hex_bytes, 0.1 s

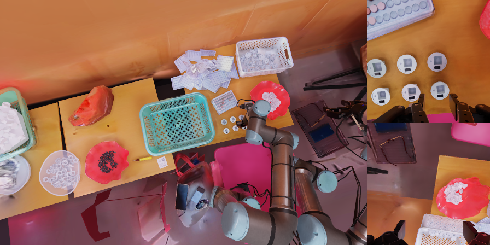R 688 938 227, -16 88 45, -94 0 -34, 87. L 353 1197 169, 4 99 -13, 99 -2 16, 42. Camera 1249, 0 99 16, 100 0 0

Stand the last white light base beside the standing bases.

8008008008008008000057AF75F6EF81C83895F2CD
